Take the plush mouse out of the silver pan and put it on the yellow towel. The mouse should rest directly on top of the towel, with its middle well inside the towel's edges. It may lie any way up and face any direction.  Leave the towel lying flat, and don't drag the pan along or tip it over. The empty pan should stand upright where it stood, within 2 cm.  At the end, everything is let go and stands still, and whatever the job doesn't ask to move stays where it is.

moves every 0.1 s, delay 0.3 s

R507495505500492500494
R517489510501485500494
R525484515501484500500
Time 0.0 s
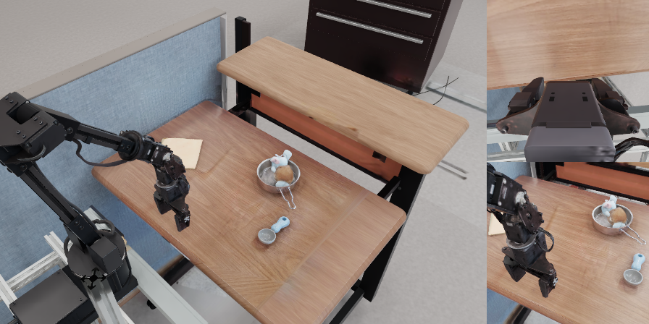C544 R460672384504600495434506575056

R529483517501485501500
R520490510500493500500
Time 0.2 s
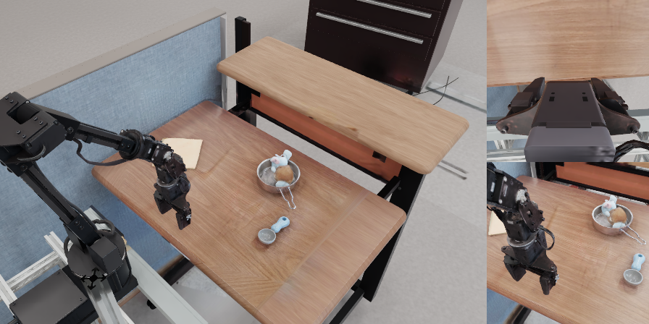C544 R462671385505600496427506568053

R521492509500493500500
R526490514500486501500
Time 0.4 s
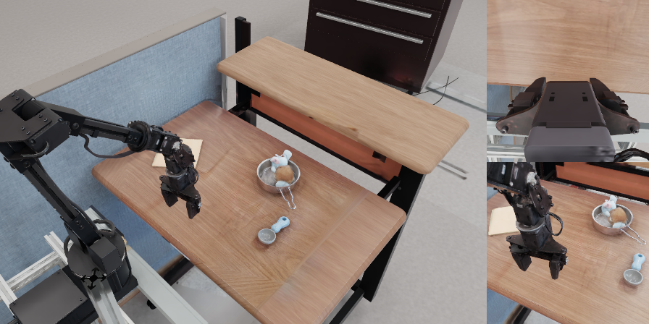C544 R465668388505600496420506559051

R521492511501492500500
R521494510500492501500
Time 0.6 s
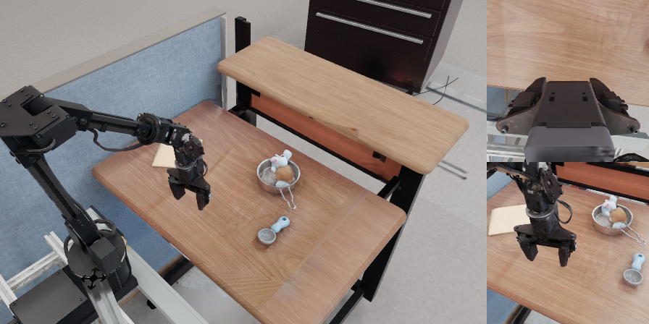C544 R470666391504600497414505551051

R527492514500486501500
R522495511500493500500
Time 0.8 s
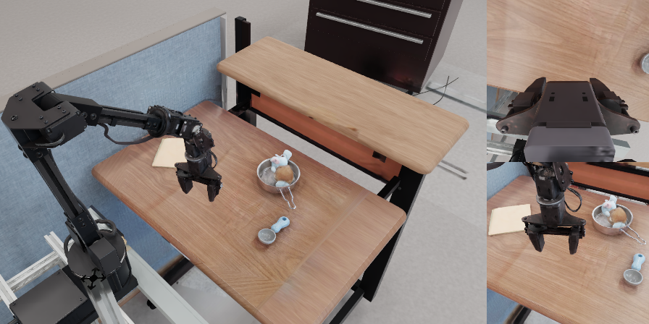C544 R474664394504600498409505542051

R522498509500493501500
R528496514500486501500
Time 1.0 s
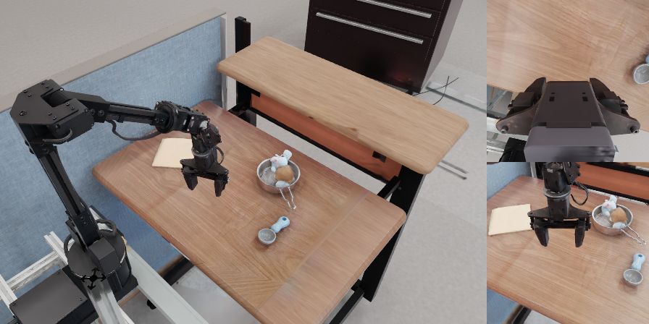C544 R476663396504600498407504536051

R522497510500492500500
R522500510500492501500
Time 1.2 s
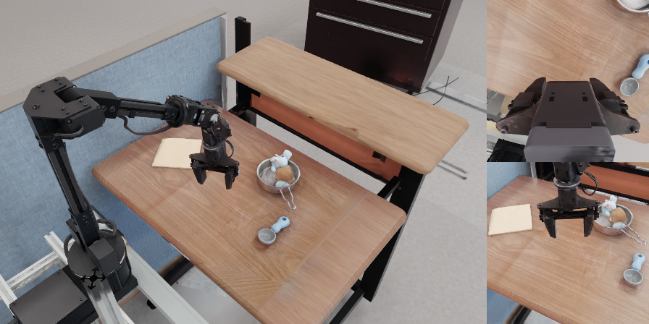C544 R482661400504600498403504526051

R529499515500486501500
R523500510500493500500
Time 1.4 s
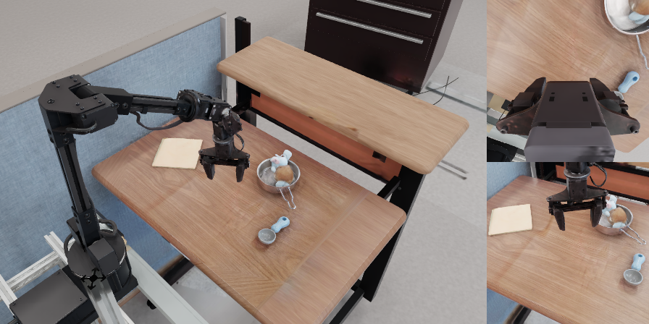C544 R486660403503600499401504516051

R522502509500492501500
R528501514500486502500
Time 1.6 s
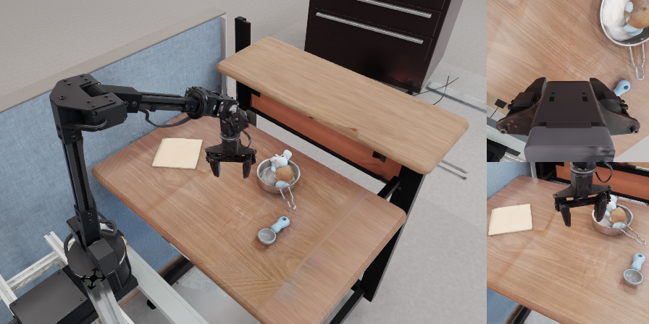C544 R490660406503600499400503506051

R522501509501492501500
R523504509500492501500
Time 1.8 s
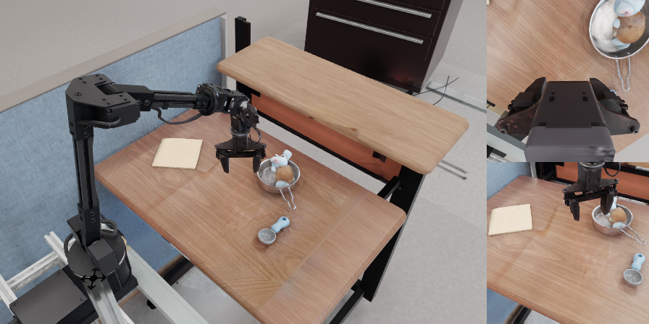C544 R494660408503600499400503499051

R529502514500486501500
R523502510500492500500
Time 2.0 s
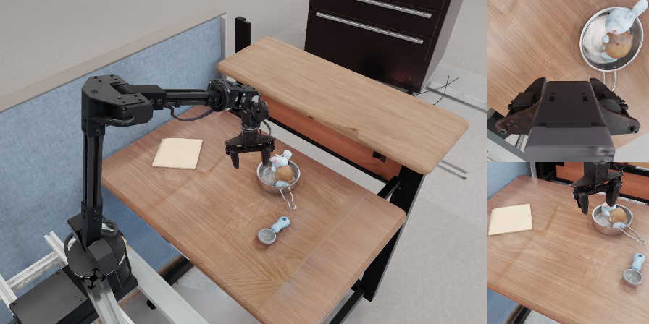C544 R499660412502600500401502489051

R520507507500494501500
R522505509500490501500
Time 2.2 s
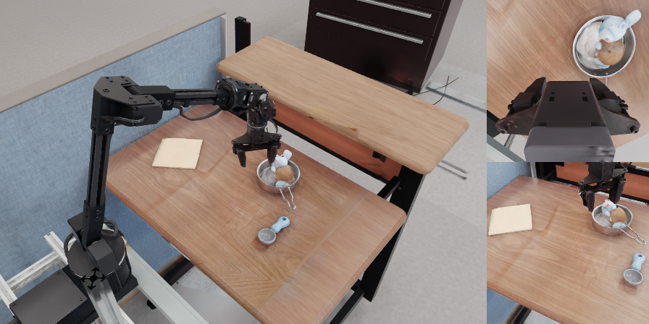C544 R501660413501600500402501483051

R522506509500491500500
R514505503500496500500
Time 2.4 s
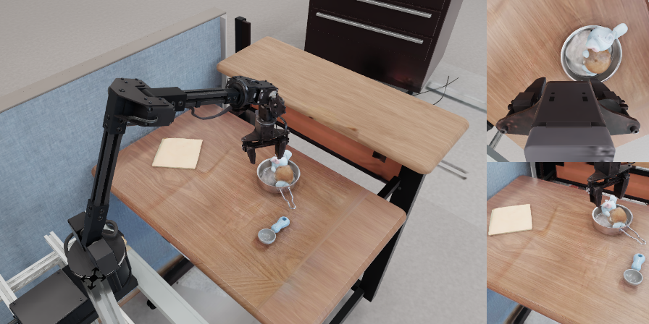C544 R506660417501600500403501475051

R511507501500495501500
R511507501500492500500
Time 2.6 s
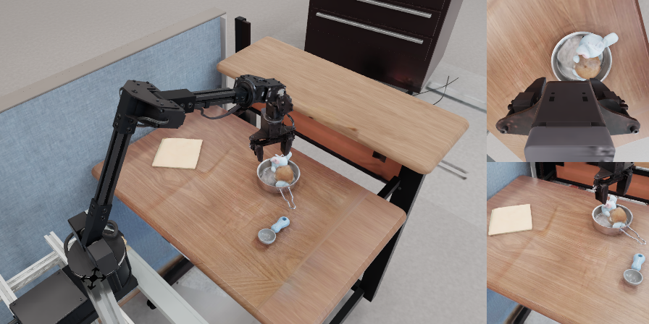C544 R510661419501600500406501466051

R511509500500493500500
R509507500500494500500
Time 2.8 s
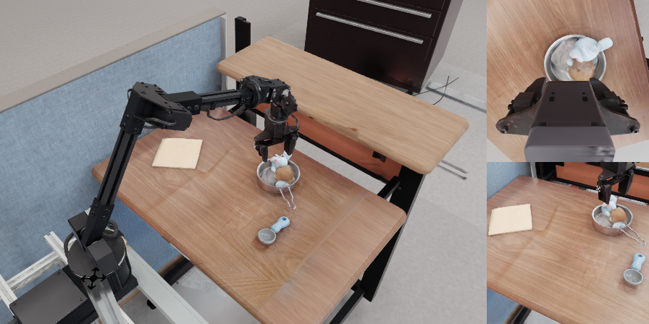C544 R512662421500600500408500461051

R507504499
R505504498
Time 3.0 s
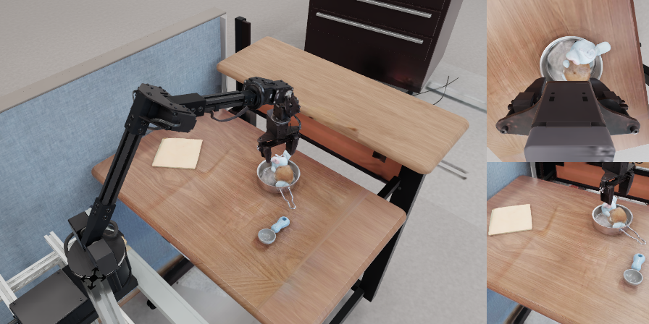C544 R514664422500600500411500454051

R505504497
R505505497
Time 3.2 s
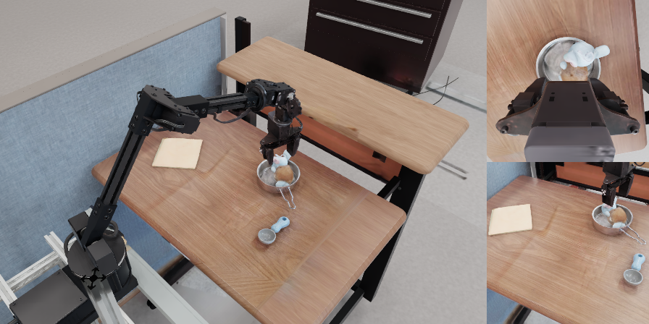C544 R514665422500600500413499450051

R504506497
R504506497
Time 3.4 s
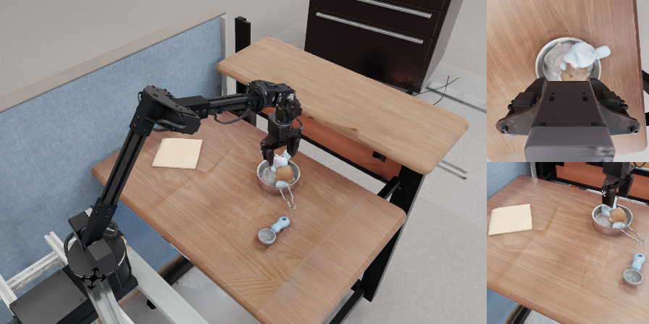C544 R514666422499600499413499450051

R505504498
R505503497
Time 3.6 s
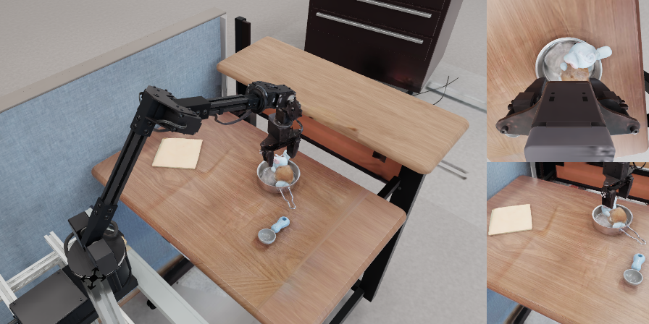C544 R514667422499600499413498450051

R504502497
R504502497
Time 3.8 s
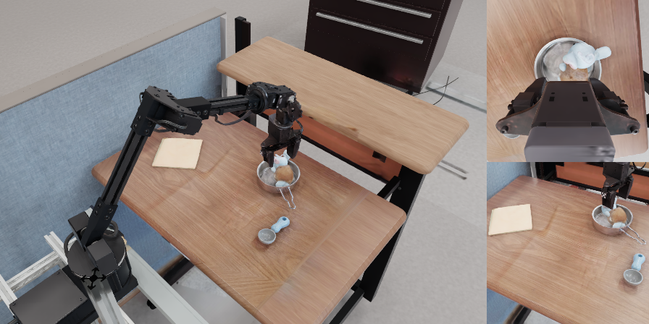C544 R515667422499600499413499450051

R504501497
R505501497
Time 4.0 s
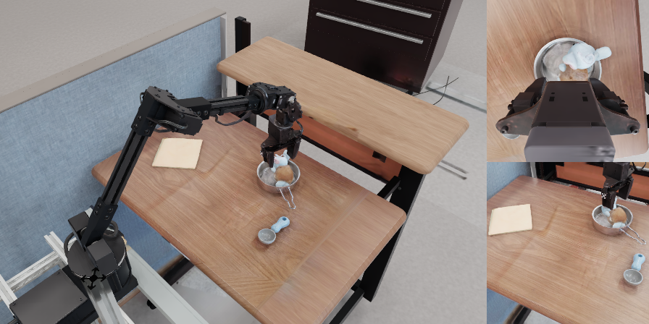C544 R515667422499600499413499450051

R503501498
R502501498
hold
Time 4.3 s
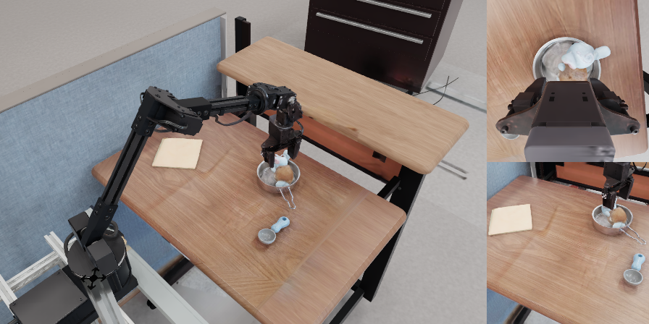C544 R515667422499600500413499450051

hold
hold
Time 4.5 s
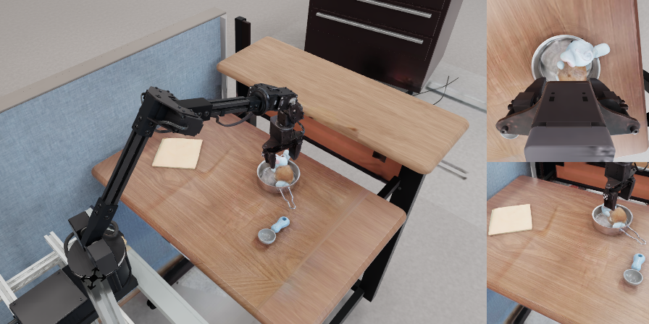C544 R516668422500600500413500451051

hold
R500508499
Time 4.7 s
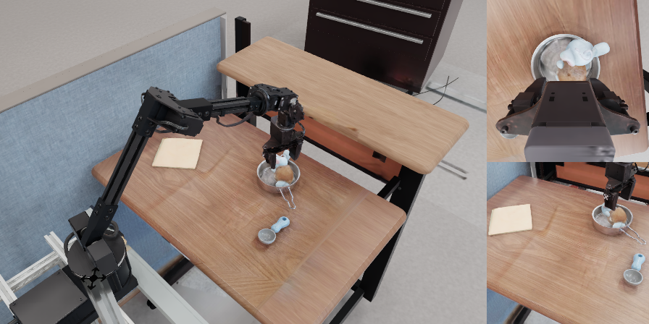C544 R516668422500600500413500451051

R501517498501500501500
R500512497
R500511498
R501512499
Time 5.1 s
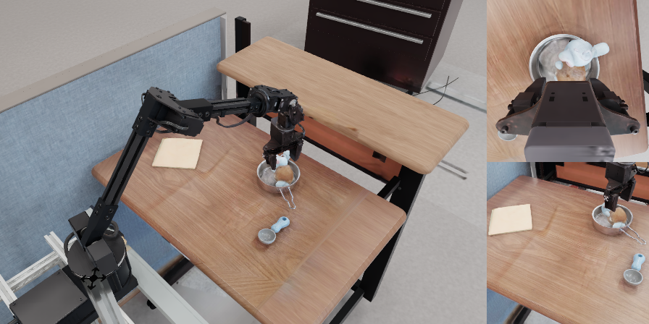C544 R516669422500600500413501451051

R499513500
R499508500
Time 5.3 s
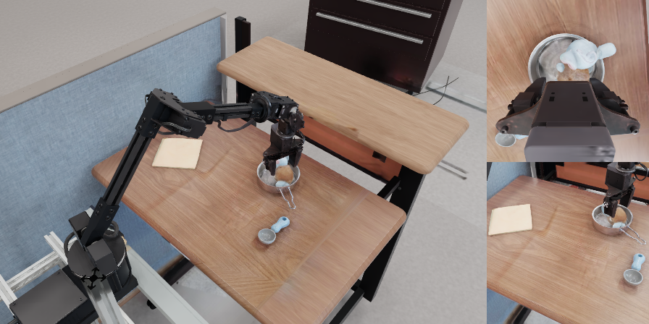C544 R516672421499600501413499451051

R499505500
R500506500
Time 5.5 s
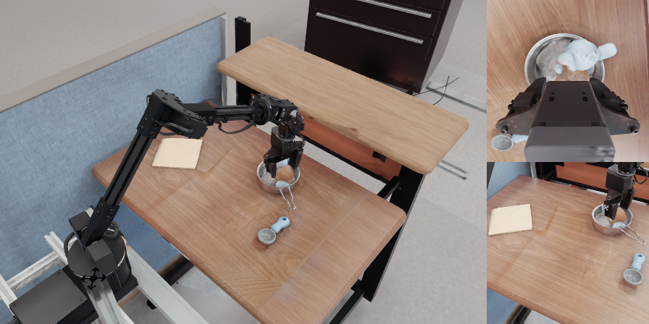C544 R516675421499600501413500451051

R500507500
R500507500
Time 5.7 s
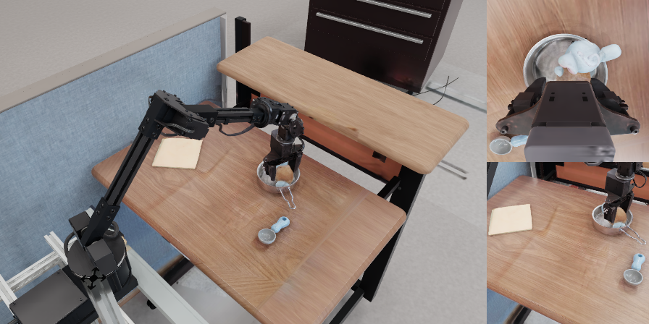C544 R516676421499600500413499451051

R499506500
R499506500
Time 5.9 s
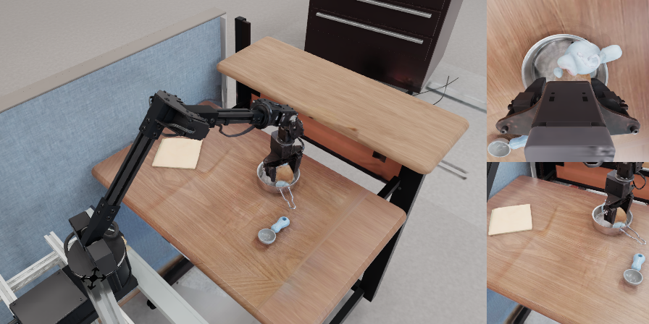C544 R516678421499600501413499451051

R499505500
R500502501500500500494
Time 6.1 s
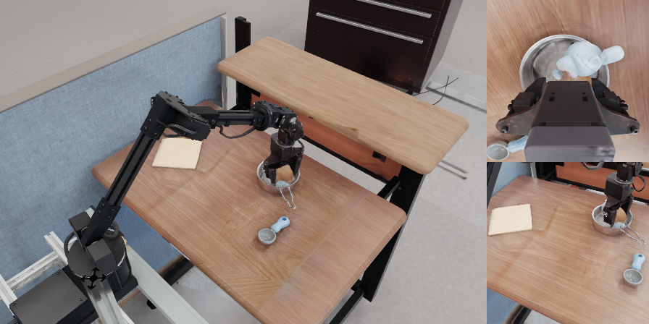C544 R516679421499600501413499451051

R500500501500500500494
R500499501500500500488
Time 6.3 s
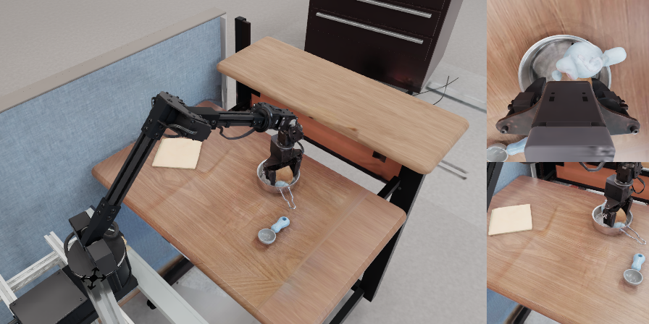C544 R516680421499600501413499451051

R499500501500500500488
R500500500500500500488
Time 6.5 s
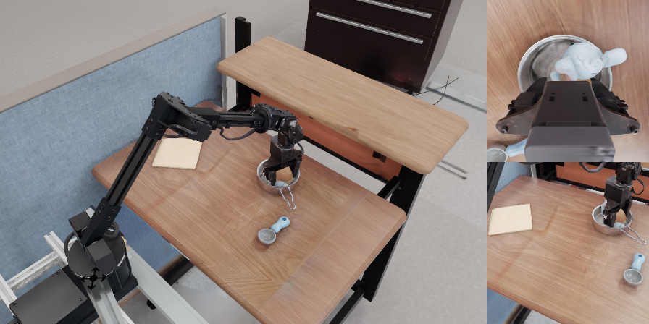C544 R516681421499600501413499451047

R500499501500499500488
R500499500500500500488
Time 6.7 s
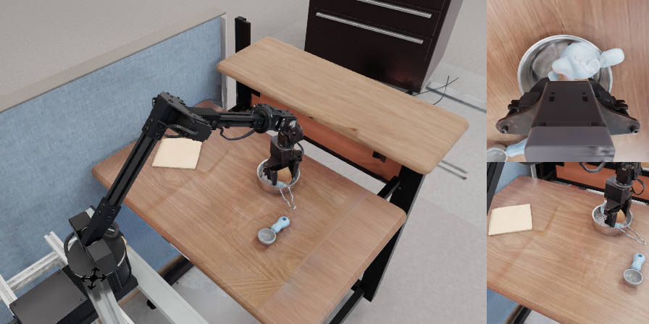C544 R516681421499600501413499451042

R500500501500500500488
R500499500500500500494
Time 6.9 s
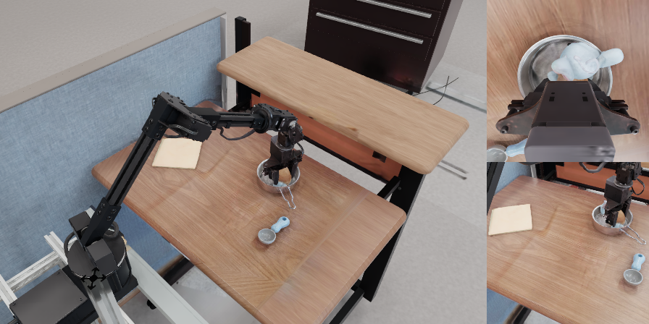C544 R516681421499600501413499451034

R500499500500500500494
R500500500500500500494
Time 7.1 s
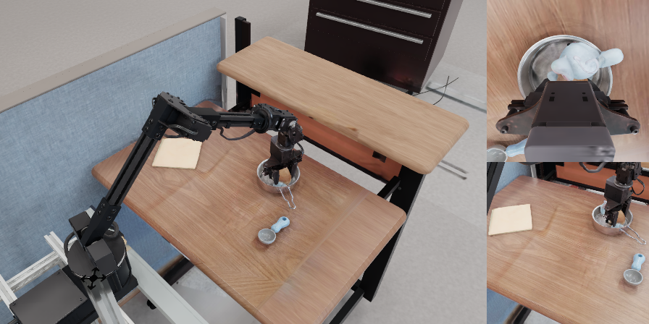C544 R516681421499600501413499451033

R500500500500500500504
hold
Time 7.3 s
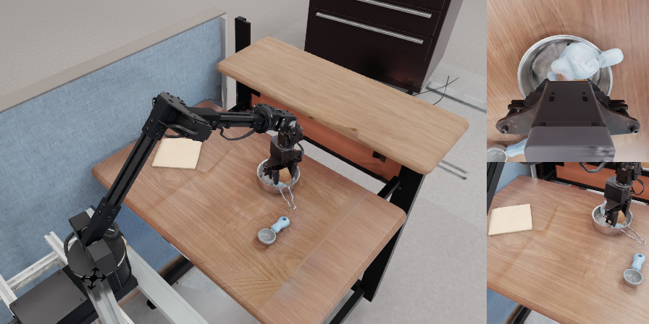C544 R516681421499600501413499451033

hold
R500493502
R501485503
R501475503
R502466503
R501461504
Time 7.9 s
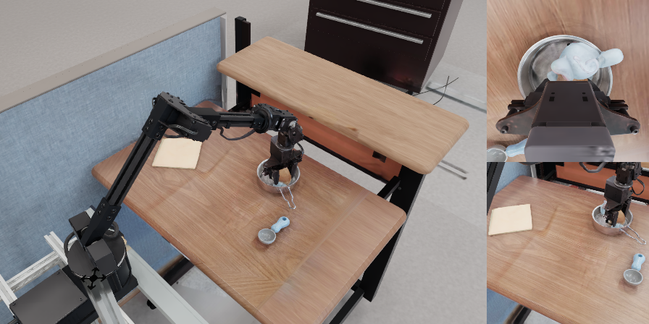C544 R516681421499600501413499451033

R501460503
R501475502
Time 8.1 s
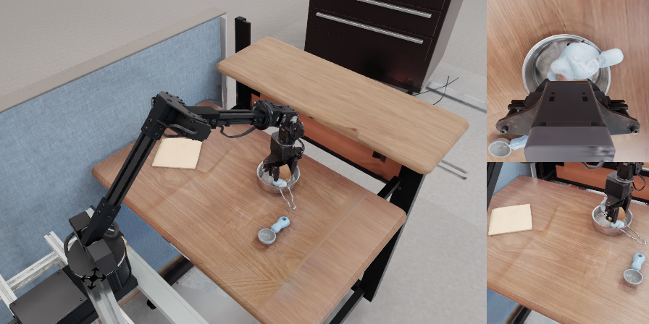C544 R516676421497600499413497451033

R501489501
R499496501
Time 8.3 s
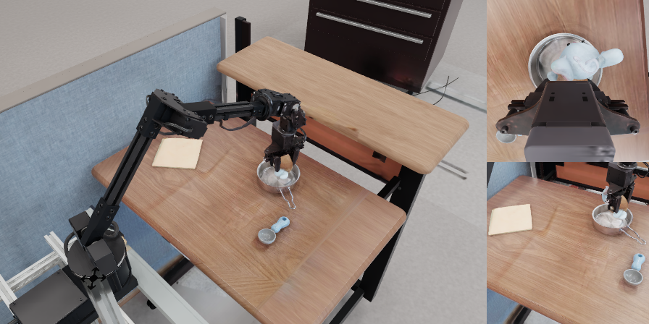C544 R516671421497600500413497451033

R499497500
R500497500
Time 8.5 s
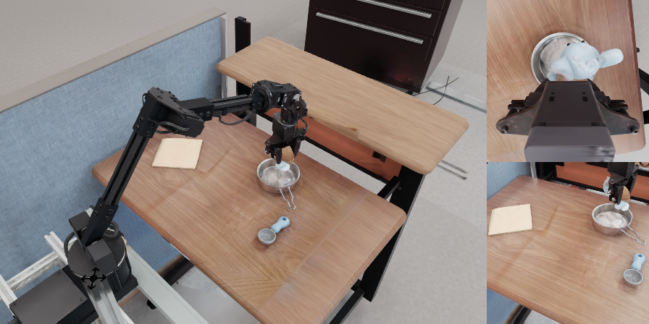C544 R517665422498600501413499450033

R499497500
R500497500
R500498501
hold
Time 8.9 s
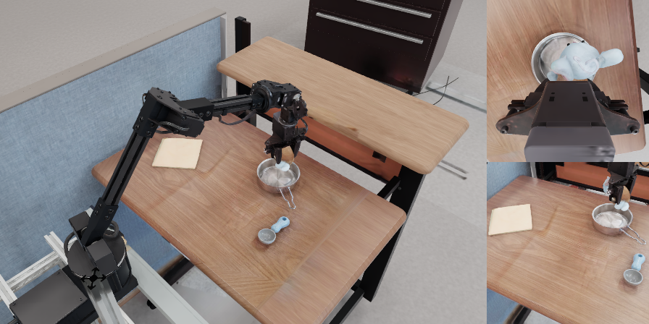C544 R517665422498600500413499450033

hold
hold
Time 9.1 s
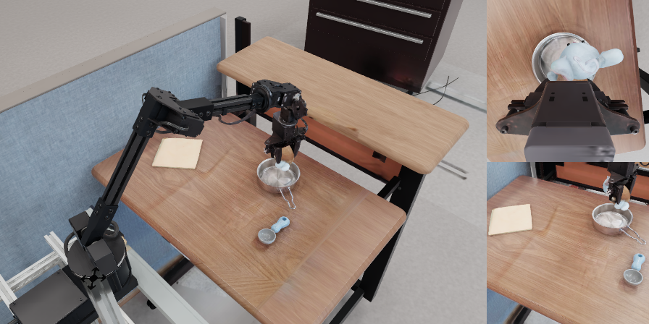C544 R517665422498600500413499450033

R485499505
R471500508
R472500509
R469500513
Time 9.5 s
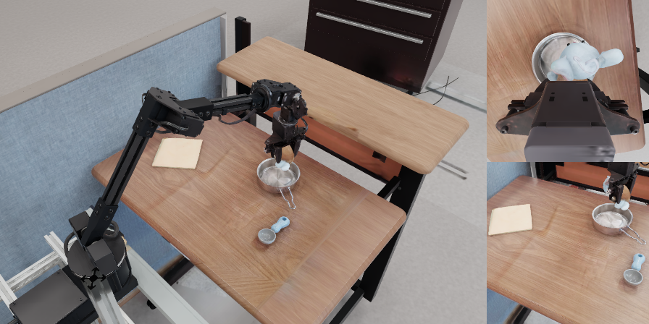C544 R516664422498600500413498451033

R465501513
R462500514
